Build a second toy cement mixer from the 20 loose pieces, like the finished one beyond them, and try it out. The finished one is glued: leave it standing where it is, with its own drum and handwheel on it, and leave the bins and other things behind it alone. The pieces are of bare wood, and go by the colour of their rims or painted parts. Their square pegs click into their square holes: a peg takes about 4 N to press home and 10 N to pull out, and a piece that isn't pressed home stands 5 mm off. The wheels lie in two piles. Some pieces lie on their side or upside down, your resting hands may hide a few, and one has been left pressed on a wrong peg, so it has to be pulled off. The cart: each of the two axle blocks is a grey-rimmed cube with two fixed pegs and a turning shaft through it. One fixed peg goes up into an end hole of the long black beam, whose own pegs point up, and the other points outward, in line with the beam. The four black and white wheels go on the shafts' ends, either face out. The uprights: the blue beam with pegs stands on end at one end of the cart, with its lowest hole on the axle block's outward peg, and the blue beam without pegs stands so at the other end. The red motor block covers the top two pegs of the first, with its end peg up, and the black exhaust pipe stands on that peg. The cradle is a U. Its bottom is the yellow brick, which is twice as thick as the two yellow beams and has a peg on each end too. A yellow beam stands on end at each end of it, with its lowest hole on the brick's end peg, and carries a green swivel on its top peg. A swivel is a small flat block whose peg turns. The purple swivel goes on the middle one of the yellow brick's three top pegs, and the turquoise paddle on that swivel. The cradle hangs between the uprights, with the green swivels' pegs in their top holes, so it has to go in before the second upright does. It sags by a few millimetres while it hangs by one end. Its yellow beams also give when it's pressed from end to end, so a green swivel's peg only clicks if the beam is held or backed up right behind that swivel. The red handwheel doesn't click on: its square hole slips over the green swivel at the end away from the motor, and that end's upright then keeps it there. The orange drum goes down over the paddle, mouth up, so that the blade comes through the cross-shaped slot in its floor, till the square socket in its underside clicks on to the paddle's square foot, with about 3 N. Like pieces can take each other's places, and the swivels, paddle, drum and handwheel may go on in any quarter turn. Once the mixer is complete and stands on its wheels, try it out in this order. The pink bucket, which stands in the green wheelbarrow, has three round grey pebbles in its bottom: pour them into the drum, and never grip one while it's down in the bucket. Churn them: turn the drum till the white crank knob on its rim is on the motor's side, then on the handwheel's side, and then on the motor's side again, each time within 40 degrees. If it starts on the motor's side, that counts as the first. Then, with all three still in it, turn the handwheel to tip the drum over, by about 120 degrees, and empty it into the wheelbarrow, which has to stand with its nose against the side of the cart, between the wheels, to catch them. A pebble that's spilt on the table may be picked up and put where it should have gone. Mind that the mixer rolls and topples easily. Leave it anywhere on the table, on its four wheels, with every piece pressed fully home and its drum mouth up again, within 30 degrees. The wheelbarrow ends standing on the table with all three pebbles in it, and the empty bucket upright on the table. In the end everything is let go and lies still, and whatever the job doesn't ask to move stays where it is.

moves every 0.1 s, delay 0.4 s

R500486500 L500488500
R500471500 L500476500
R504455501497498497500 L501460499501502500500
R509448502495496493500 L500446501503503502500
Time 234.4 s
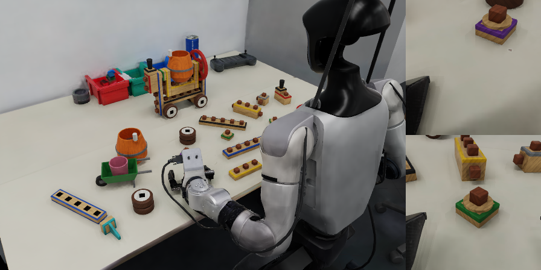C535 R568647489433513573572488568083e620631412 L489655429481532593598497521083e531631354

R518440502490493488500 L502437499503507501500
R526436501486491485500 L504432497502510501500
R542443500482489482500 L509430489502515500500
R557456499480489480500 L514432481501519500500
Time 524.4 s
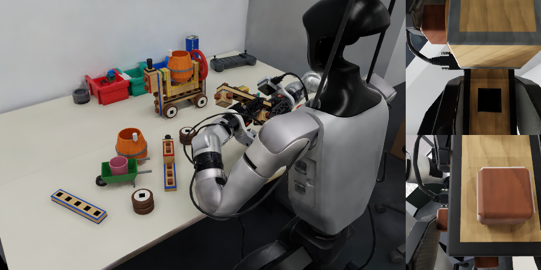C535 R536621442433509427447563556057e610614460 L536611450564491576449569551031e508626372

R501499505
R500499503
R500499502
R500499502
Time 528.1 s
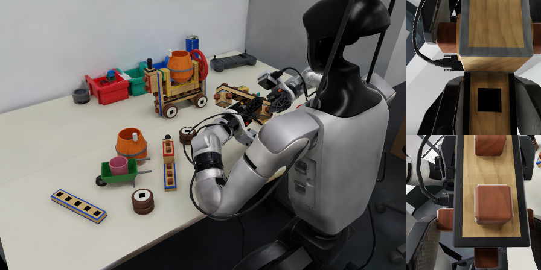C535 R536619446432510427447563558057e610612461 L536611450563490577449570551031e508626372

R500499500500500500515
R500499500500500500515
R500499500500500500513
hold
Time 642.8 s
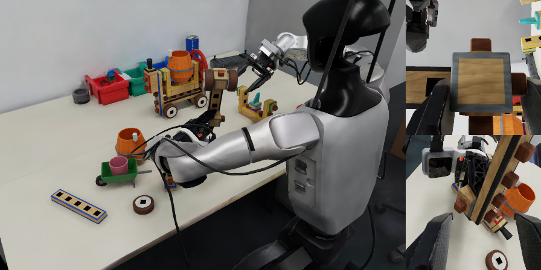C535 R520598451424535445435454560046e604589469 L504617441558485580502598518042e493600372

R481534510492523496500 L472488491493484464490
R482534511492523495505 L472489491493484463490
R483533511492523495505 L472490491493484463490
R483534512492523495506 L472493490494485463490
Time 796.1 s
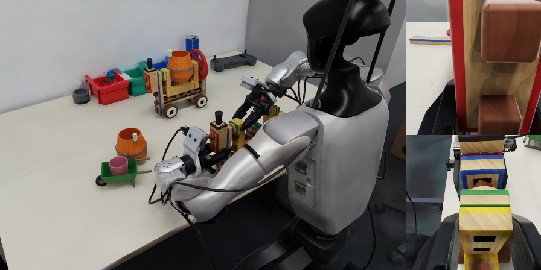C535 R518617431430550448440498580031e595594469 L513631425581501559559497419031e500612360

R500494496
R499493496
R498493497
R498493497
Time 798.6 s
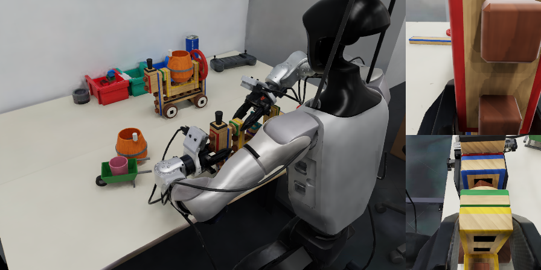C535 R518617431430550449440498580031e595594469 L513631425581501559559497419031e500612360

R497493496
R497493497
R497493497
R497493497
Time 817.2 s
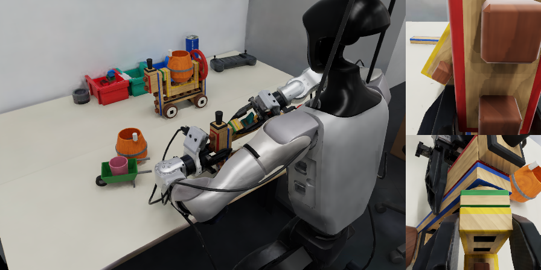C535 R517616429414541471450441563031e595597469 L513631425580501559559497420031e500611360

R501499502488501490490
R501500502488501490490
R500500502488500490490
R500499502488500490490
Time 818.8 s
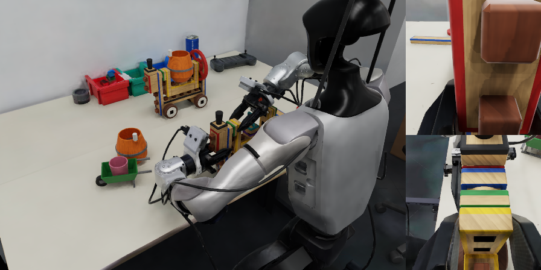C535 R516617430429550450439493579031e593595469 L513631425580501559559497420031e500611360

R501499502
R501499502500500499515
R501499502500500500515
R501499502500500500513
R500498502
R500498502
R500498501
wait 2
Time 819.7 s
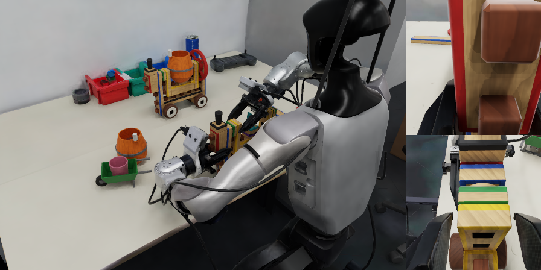C535 R516617430429550451440493580044e593595469 L513631425580501560560497420031e500611360

hold
hold
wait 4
R509494507
R517488513
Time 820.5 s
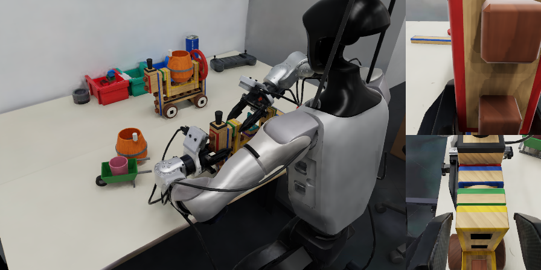C535 R516617431429550451440493580044e594595469 L513631425580501560560497420031e500611360

R529478521
R536472521499499500500
R542478532502502492500
R545487538505503484500
R548500547508506476500
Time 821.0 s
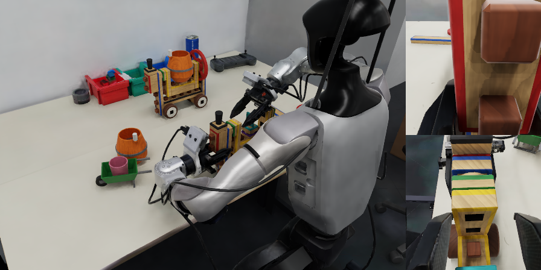C535 R520614435428551452441492581045e598592469 L513631425580501560560497420031e500611360

R549508555510509473500
R549519558511511471500
R550527560511512471500
R550533560511512471507
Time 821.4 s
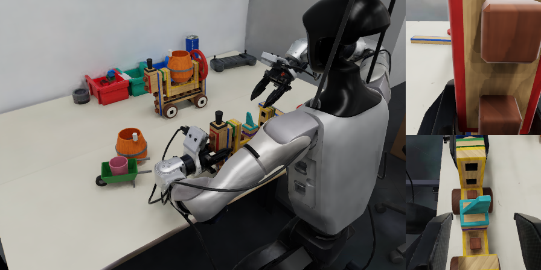C535 R536607449435563458443496582045e612582466 L513631425580501560560497420031e500611360

R551535560511511472507
R550535559511510472507
R551534559512510472500
R551534559512510472505
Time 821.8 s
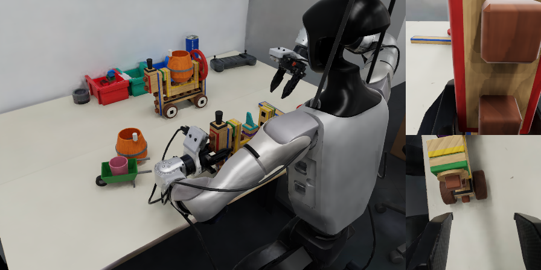C535 R550613466453584472451501587046e615578464 L513631425580501560560497420031e500611360

R552533557512509471500
R553532557512509471505
R553532556512509471500
R548527548511508475500
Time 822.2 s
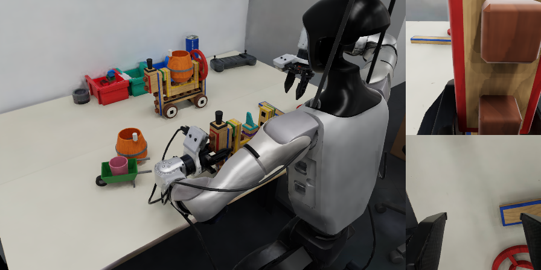C535 R568626488482598489463504593055e614579465 L513631425580501559559497420031e500611360

R542522542509507479500
R528511526506505487500
R516505514504503493500
R510500506503501496500
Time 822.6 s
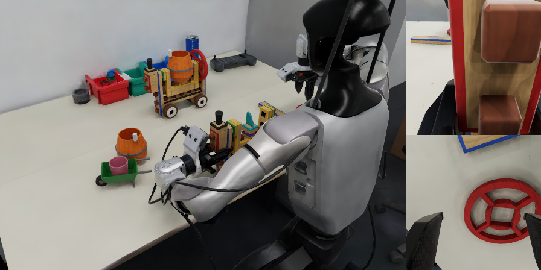C535 R582636504509600500471502596059e609582467 L513631425580501559559497420031e500611360

R507501504502500497500
R507501503502500497500
R506501503
R506501502
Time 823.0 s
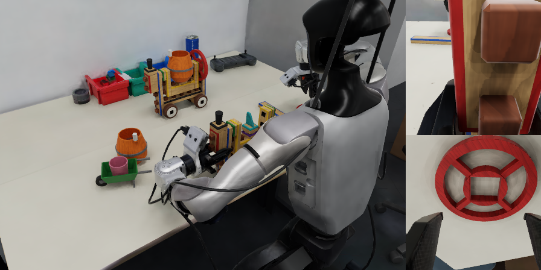C535 R589640511521598505476500597059e604585469 L513631425580501559559497420031e500611360

R506501502
R506501502
R506500503
R506500503
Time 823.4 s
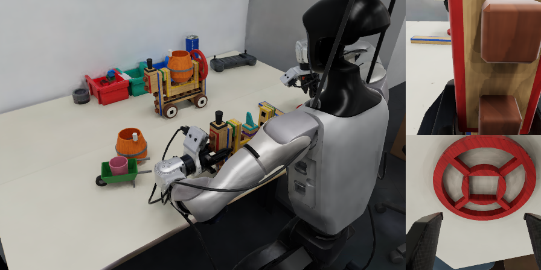C535 R589640511522597505476500597059e604585469 L513631425580501559559497420031e500611360

R506500503
R506500503
R505501502
R504500502
R502500501
R502500501
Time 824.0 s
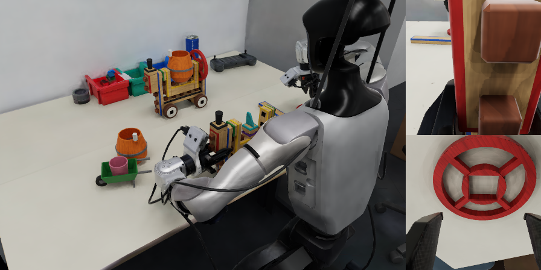C535 R590640512522597506476500597059e605585469 L513631425580501559559497420031e500611360

hold
hold
hold
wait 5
R503510501
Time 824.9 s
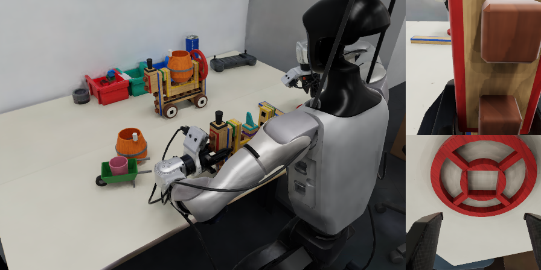C535 R591640512524597506476500597059e605585469 L513631425580501559559497420031e500611360

R506520503501501500500
R507527503
R505527503501501501500
R503524503
R502521502
R501519501
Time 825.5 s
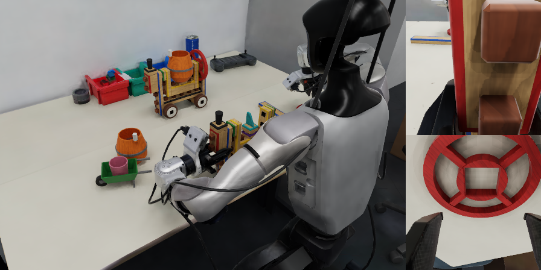C535 R594646513526596507477499597059e605588469 L513631425580501559559497420031e500611360

R501518501
R499511500
R498505500
R498502499
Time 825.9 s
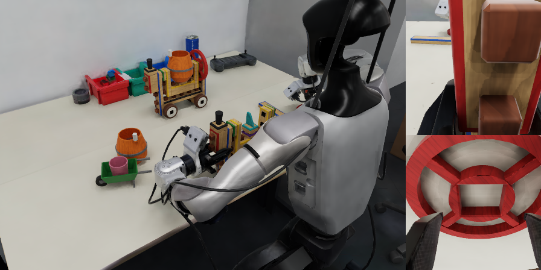C535 R595653514526596508477498597059e604591469 L513631425580501559559497420031e500611360

R498502499
R498502499
R498501499
R497502498
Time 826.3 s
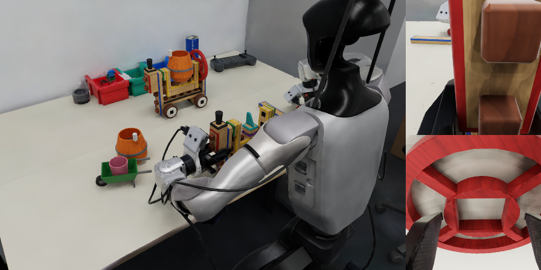C535 R596656514526596509477497597059e603593469 L513631425580501559559497420031e500611360

R497502498
R497502498
R497502498
R498502498
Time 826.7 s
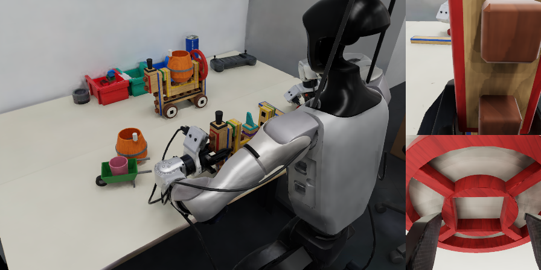C535 R596656514525596509477497597059e603593469 L513631425580501559559497420031e500611360

R498501498
R498501499
R499501499
hold
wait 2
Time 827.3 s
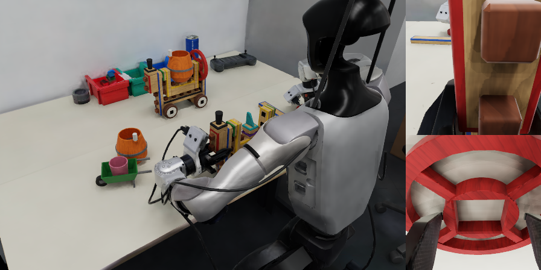C535 R596656514525596508477497597059e603593469 L513631425580501559559497420031e500611360

hold
R499500499500500500460
R499500499500500500460
R499500500500500500460
R500500500500500500460
R500500500500500500460
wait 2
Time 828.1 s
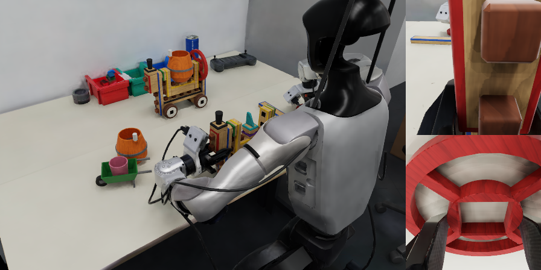C535 R596656514525597508478497597048e603593469 L513631425580501559559497420031e500611360

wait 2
R499487498500499501490
R498474497499499502490
R488470486496497511490
R480475474492495518490
R469479461487492527490
R459478456486489532490
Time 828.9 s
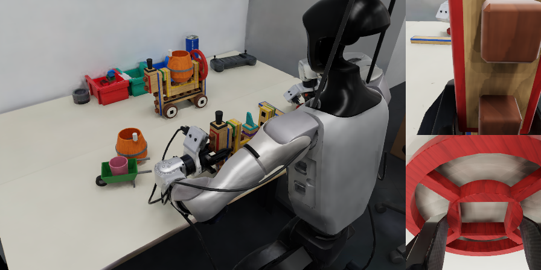C535 R595654514524597509477497597048e605592468 L513631425580501559559497420031e500611360

R456477453485488535490
R456476453485488535490
R454474454486488536490
R455473454486489536490
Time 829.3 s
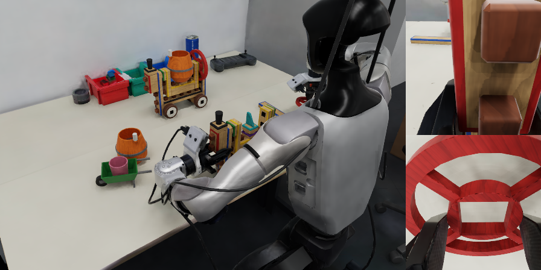C535 R589644504498600499472501596048e615584465 L513631425580501559559497420031e500611360

R456472454486490537490
R457471454486490537490
R458469455486490537490
R459468455487490537490
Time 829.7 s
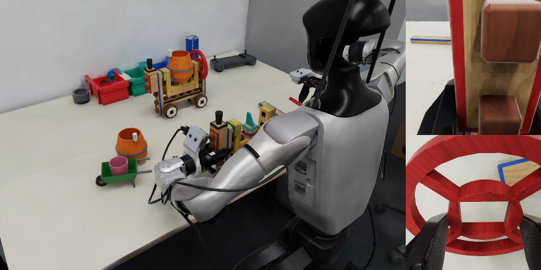C535 R578637489466592481462505592048e622581460 L513631425580501559559497420031e500611360

R461469457487490536490
R465470458487491535490
R470475464489493529490
R475479470491495523490
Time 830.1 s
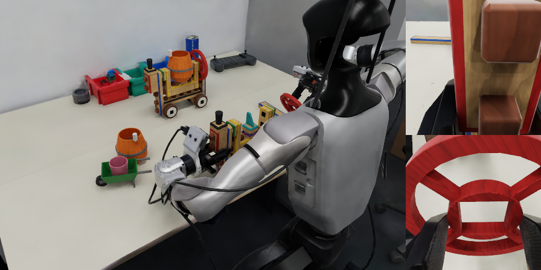C535 R565628473436566461451503587048e626581457 L513631425580501559559497420031e500611360

R479486479495497513490
R482493484497498507490
R489497490498500503490
R495499494
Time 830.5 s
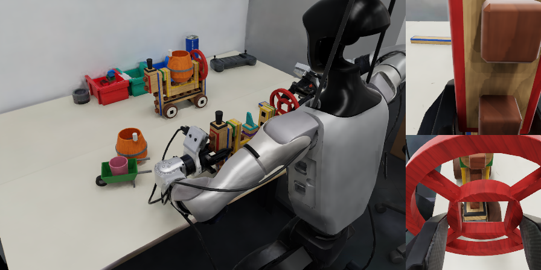C535 R553619459421531447443494582048e626584458 L513631425580501559559497420031e500611360

R499498497
hold
hold
hold
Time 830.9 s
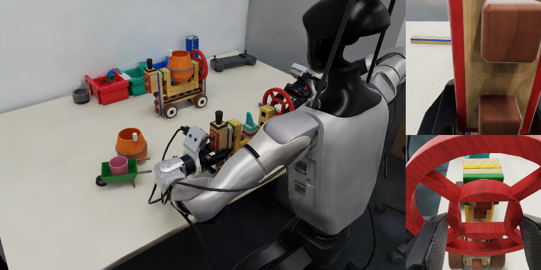C535 R549617456420525446443493582048e625585459 L513631425580501559559497420031e500611360

hold
hold
hold
hold
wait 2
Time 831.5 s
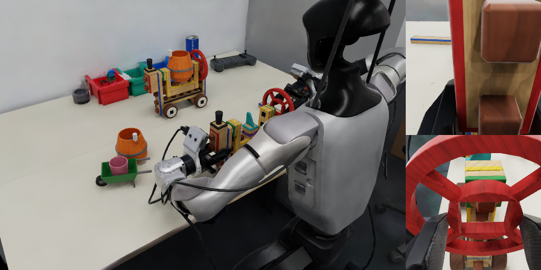C535 R549617455420525445442494581048e624586459 L513631425580501559559497420031e500611360

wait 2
R495502499499499500490
R491504497498498500490
R491505497
R494505499
R496503499
R495502497
R494501495
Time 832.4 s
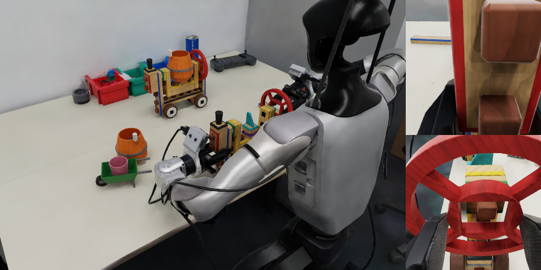C535 R547617454421523444441495581048e624587460 L513631425580501559559497420031e500611360

R492500493
R494500494
R497501496
R498500498
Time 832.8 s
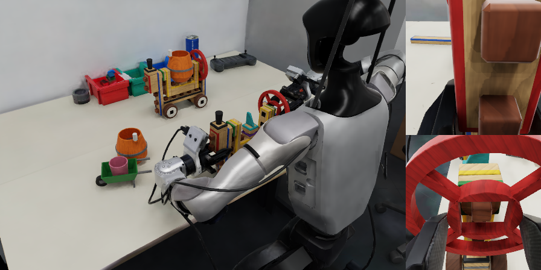C535 R546618454420523444442495581048e623588460 L513631425580501559559497420031e500611360

hold
hold
hold
hold
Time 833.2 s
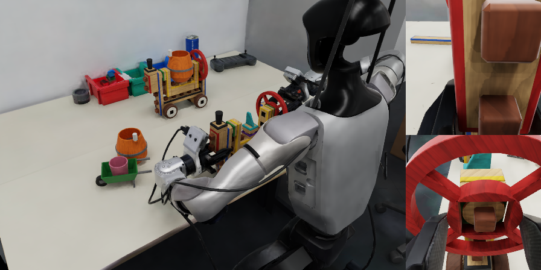C535 R544618453420523444442495581048e622588461 L513631425580501559559497420031e500611360

hold
hold
hold
hold
R497500498500499500490
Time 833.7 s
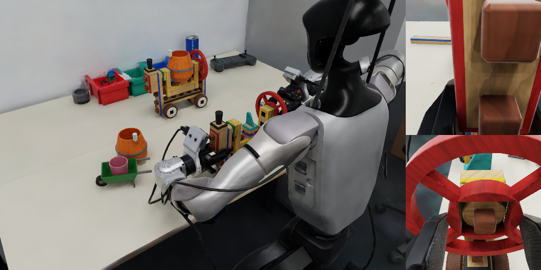C535 R544618452421523444441495581048e622588461 L513631425580501559559497420031e500611360

R494500496499498499490
R495500496
R498501499
hold
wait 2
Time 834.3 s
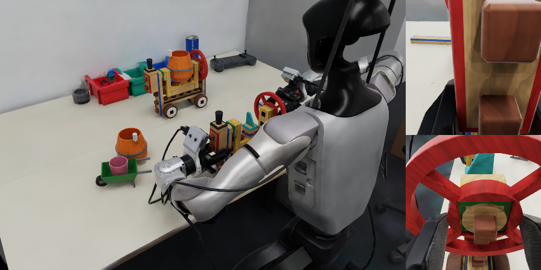C535 R543618451422523442439495579048e621589462 L513631425580501559559497420031e500611360

R500500500500501500514
R500499500500501500514
R500499500500500500513
hold
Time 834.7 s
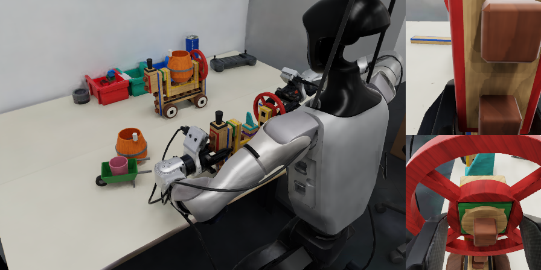C535 R542618451422524442439496579048e621589462 L513631425580501559559497420031e500611360

hold
hold
hold
hold
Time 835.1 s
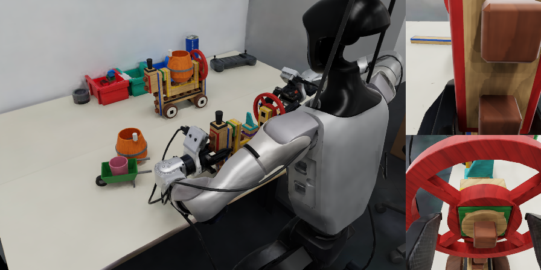C535 R542618451422524442440495580061e621588462 L513631425580501559559497420031e500611360

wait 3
R510497507
R519494514
R523488520509496499500
R521484520517491498500
R519483520527486496500
R519487521532483493500
R519495522534482492500
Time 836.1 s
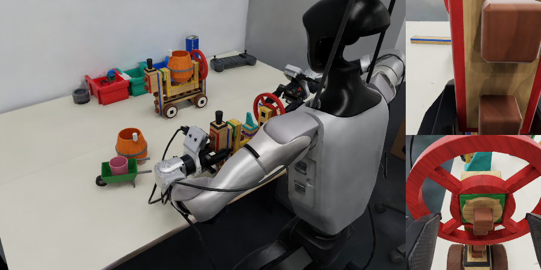C535 R547616455422526442439494579061e622586461 L513631425580501559559497420031e500611360

R519501523535483492500
R519513523535483493500
R518520523535482493500
R518527523535481493495
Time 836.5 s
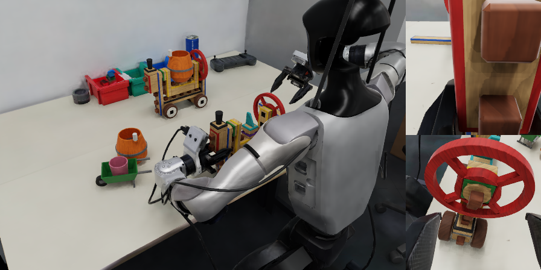C535 R552610461436549442425472560061e623582460 L513631425580501559559497420031e500611360

R517528524536481493495
R518529524536481493494
R517530524536481494500
R517530524536481494495
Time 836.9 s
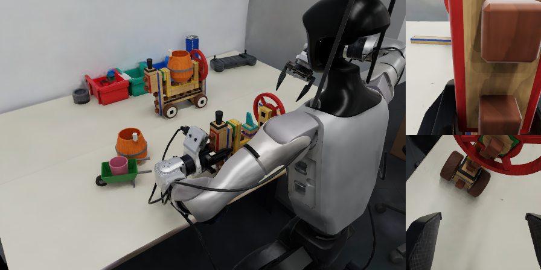C535 R557614466449572453414461533061e621581461 L513631425580501559559497420031e500611360

R517529524536481493500
R517528524536481493500
R517528524536480493500
R516527524535480494495
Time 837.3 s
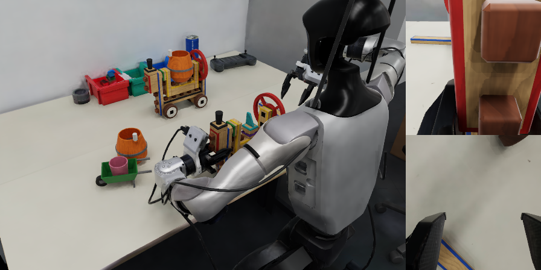C535 R564624472463590478408462496054e622581460 L513631425580501559559497420031e500611360

R514526525535481494495
R511521522531484495500
R509517518526486496500
R505509511516491497500
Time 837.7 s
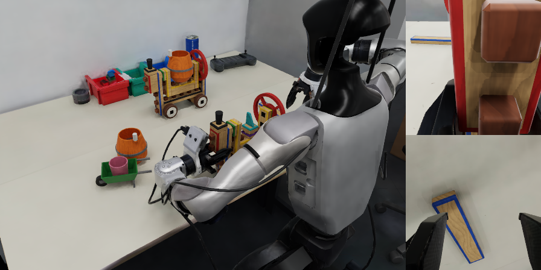C535 R570636479472596509410477463051e625580458 L513631425580501559559497420031e500611360

R503505506508495498500
R502502502
R502503500
R503503499
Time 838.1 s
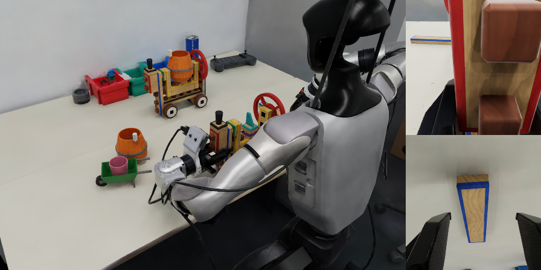C535 R575644485473589537418499442047e627580455 L513631425580501559559497420031e500611360

R503503499
R503503499
R503503500
R503503500
